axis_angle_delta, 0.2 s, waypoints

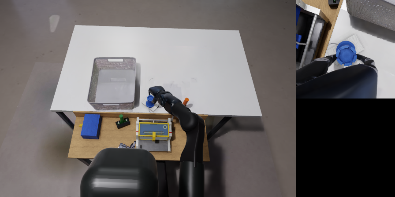R 600 -78 82, -10 28 -95, 94 34 0, 38, tips -18 91 167, -19 147 180, -22 93 113, -40 97 114, -58 100 109. L 320 14 81, 88 -37 -30, 15 -38 91, 27, tips -11 109 156, -12 161 164, 3 107 105, 22 112 108, 41 115 108. Camera 29 -47 1141, 48 -1 -88, 2 -100 2

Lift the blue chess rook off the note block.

right position: -0.1 0.2 1.3; rotation: 0.07 -0.41 0.91 0.2; gripper: 0.0
left rotation: -0.52 -0.27 0.81 0.1; gripper: 3.1; thumb: 0.0 0.1 0.0; index: 0.0 -0.1 0.0
